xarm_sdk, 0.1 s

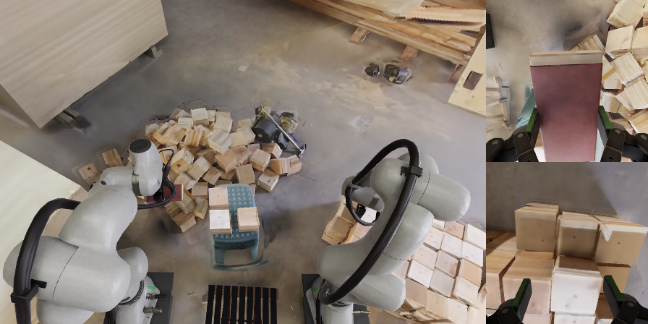R 384 -585 -14, -1 0 -100, 92 -39 -1, 90. L 356 298 163, 0 0 -100, 99 11 0, 71. Camera -180 -15 1244, 54 -1 -84, 0 -100 2
right.set_servo_cartesian([384.1, -585.2, -14.1, -179.4, 0.1, 66.9])
right.set_gripper_position(846)
left.set_servo_cartesian([356.5, 298.0, 163.4, 179.9, -0.1, 96.4])
left.set_gripper_position(668)

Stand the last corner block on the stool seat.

right.set_servo_cartesian([389.2, -595.6, -29.2, -179.9, -0.1, 68.5])
right.set_gripper_position(850)
left.set_servo_cartesian([356.5, 297.9, 163.6, 179.9, -0.1, 96.4])
left.set_gripper_position(289)
